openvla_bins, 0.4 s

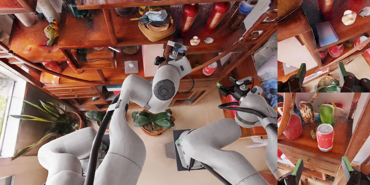R 520 -71 1056, -35 -61 71, 92 -38 12, 83. L 158 -158 840, 22 -44 87, 95 30 -9, 72. Camera 1122, -1 -32 -95

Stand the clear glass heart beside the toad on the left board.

128 128 128 128 128 128 232 39 141 139 115 133 160 204
